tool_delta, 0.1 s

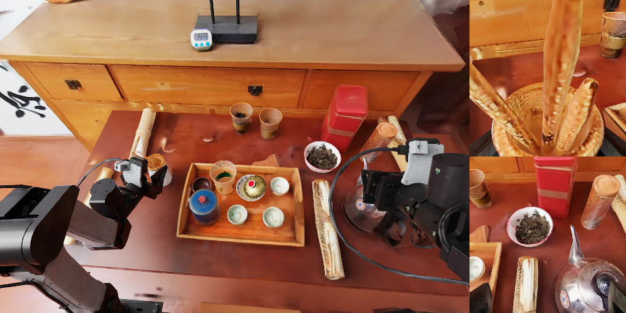R 298 447 249, 5 59 81, 100 0 -7, 79. L -262 629 392, 35 19 92, 94 -1 -35, 58. Camera 698, -2 83 56, 100 3 0

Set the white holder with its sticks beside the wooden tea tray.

R500500500500500500501 L496499498498500500540
